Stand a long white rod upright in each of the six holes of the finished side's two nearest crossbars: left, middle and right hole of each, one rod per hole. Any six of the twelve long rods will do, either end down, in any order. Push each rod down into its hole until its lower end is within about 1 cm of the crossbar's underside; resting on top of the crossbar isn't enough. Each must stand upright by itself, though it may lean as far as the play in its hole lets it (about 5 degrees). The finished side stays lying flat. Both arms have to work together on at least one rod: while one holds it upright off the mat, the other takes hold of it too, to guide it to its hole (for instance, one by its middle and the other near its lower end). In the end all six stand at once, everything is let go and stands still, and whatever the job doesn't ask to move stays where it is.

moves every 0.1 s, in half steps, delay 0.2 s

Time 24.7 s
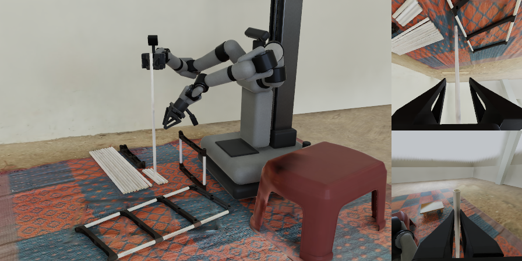C520 R454578670502499400400501498011e493606792 L464647672438578487518498402047e564569639

R496504498 L459508500
R496504498 L474506502
R496504498 L493508504500500497460
R496504498 L499504501501500499460
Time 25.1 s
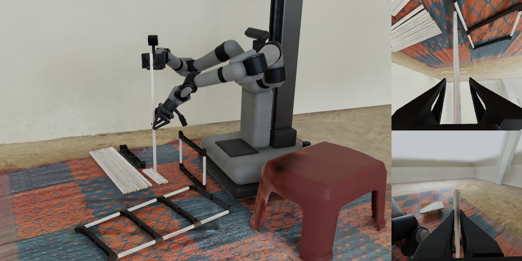C520 R454578670502499400400501498011e493606792 L453647670438578487519498402047e556572641

R494504500 L503504500501500499467
R496502498 L501504499501500499488
L503502500501500499490
L501502499501500499490
